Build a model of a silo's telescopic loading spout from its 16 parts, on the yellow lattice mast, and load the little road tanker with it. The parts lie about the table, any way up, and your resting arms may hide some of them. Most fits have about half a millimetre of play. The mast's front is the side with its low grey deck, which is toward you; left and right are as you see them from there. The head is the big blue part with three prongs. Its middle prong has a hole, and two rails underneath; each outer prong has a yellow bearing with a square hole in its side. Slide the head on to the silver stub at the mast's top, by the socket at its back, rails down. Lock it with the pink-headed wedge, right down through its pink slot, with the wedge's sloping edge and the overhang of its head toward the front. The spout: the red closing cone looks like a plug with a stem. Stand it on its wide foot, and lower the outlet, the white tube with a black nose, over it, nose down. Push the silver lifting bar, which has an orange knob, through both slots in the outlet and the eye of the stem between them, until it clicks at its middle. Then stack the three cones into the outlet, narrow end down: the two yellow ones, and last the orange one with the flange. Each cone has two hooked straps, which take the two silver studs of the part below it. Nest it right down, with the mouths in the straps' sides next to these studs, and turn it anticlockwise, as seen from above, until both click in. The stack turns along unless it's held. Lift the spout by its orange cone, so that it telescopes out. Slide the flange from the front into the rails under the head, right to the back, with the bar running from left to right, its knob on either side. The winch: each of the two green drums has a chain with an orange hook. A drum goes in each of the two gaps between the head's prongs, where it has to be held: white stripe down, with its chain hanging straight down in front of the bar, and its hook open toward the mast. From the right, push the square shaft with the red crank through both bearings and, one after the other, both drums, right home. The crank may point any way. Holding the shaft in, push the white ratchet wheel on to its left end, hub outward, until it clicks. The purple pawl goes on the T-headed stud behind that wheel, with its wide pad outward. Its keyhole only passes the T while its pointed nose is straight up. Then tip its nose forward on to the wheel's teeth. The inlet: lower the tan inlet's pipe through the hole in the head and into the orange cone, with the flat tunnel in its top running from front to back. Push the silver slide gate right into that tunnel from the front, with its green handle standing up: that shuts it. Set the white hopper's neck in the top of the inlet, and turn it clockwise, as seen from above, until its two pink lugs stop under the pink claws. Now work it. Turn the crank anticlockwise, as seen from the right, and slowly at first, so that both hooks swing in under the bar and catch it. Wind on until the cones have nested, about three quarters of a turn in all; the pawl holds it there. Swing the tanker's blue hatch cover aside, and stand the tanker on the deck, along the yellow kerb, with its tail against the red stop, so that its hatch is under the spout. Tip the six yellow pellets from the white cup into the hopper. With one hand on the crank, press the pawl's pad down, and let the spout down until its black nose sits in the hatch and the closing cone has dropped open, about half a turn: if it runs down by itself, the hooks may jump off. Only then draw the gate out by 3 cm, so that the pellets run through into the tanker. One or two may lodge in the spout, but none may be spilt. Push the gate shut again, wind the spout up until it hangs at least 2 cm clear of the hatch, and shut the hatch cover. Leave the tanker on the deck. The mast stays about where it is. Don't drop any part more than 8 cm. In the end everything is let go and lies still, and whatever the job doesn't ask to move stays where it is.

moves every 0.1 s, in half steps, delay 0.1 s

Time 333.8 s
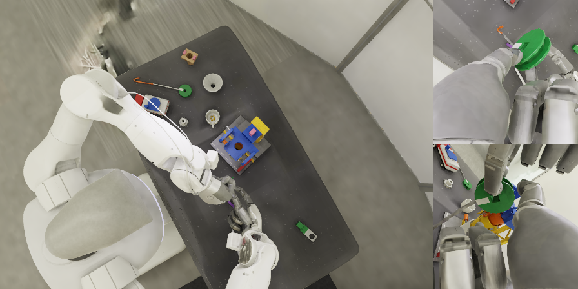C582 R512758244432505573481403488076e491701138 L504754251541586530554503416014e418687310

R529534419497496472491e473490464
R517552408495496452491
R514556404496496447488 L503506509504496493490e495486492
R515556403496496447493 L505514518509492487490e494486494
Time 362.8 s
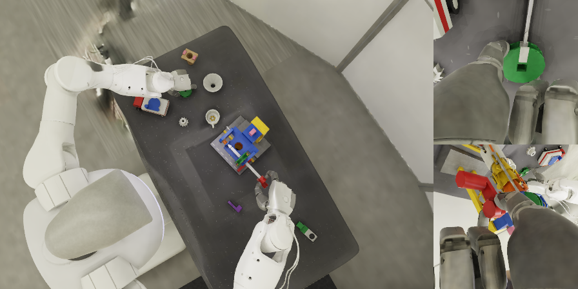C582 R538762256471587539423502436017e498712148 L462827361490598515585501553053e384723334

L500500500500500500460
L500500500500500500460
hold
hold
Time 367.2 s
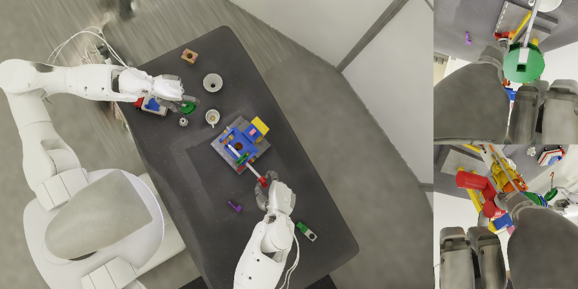C582 R538762256471587539423502436017e498712148 L471770324540590483588467535053e350720329

L510464447488508478490
L511466445488508478490
L513470444486508477490
L516472442485508476490
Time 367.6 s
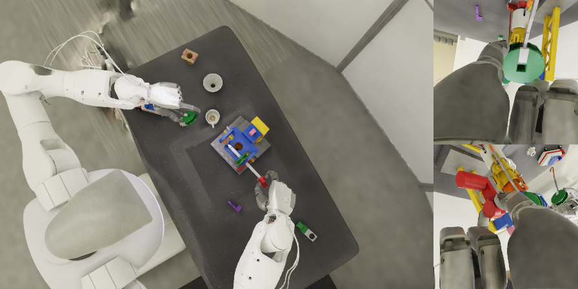C582 R538762256471587539423502436017e498712148 L473762313554580473583456533053e349721329

L519478441483510475490
L522482440484510473490
L526490441482510472490
L529498440481512471490
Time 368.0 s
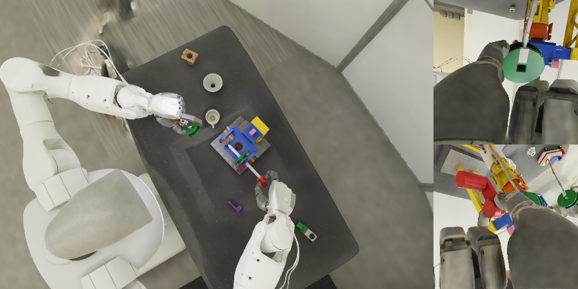C582 R538762256471587539423502436017e498712148 L478757301566563460575444534053e355720331

L534508444478512471490
L538516446478512471490
L542526451478512471490e598546511
L544532454477512473490e577590502
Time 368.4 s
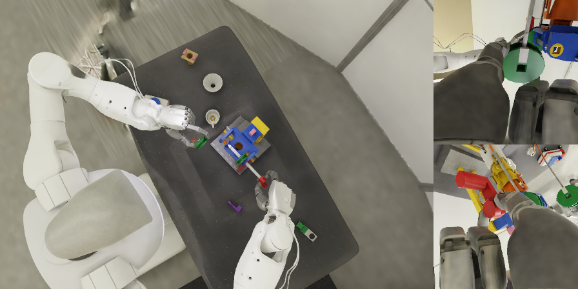C582 R538762256471587539423502436017e498712148 L486759290574540446564433538053e372722334

L544542462476510475490
L544544469475508476490
L524532482486506489490
L505514492
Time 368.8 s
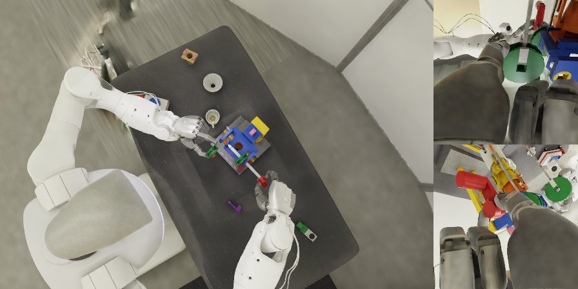C582 R538762256471587539423502436017e498712148 L494766283575517436554429545053e384742332

hold
hold
hold
hold
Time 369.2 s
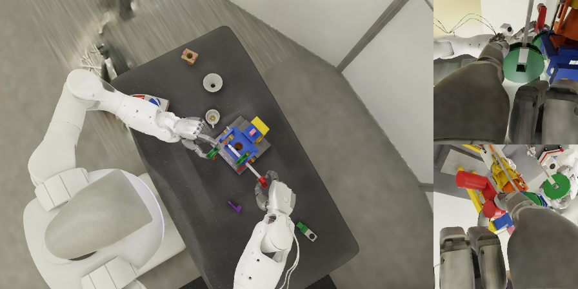C582 R538762256471587539423502436017e498712148 L495766283575516435554429545053e385745331

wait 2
L502500501
L505498503
L507498504
L505498503e488522492
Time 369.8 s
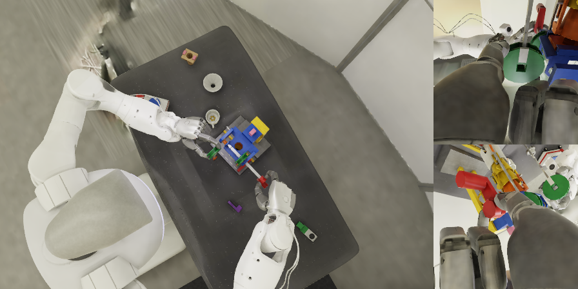C582 R538762256471587539423502436017e498712148 L496766283575516435555430545053e385745331

L503498502e484528492
L502504504
L504500505500498500490
L507498504
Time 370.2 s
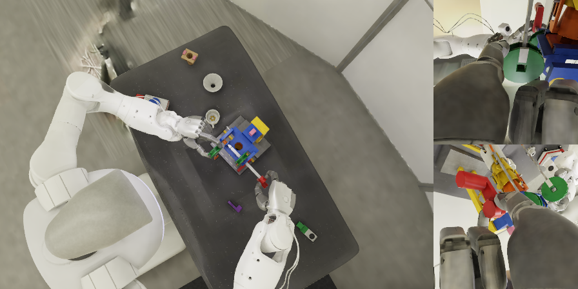C582 R538762256471587539423502436017e498712148 L496766284575516435554429545053e383749330

L505498503e489524491
L505498503e486530489
L504504505
L502500504
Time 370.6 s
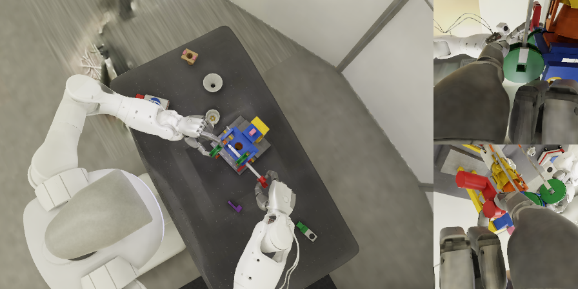C582 R538762256471587539423502436017e498712148 L498765284575516436554429546053e382752329

L502496504
L503494502e491518492
L503494502e489522491
L502500504
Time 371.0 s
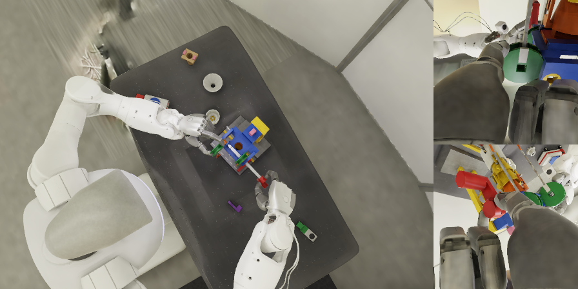C582 R538762256471587539423502436017e498712148 L498764285575516436554429545053e381753328

L502498504
L503496502
L503494502
L502494504e494518491
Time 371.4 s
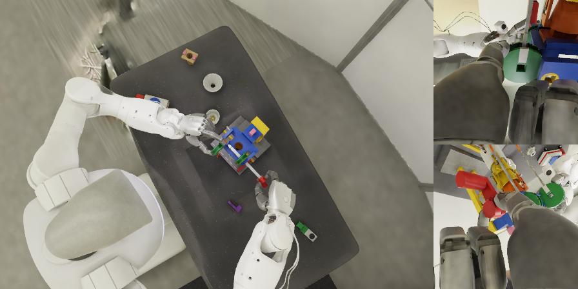C582 R538762256471587539423502436017e498712148 L499764286575516436554429545053e381755327

L502494504e492520490
L503498502
L505496503
L506498506
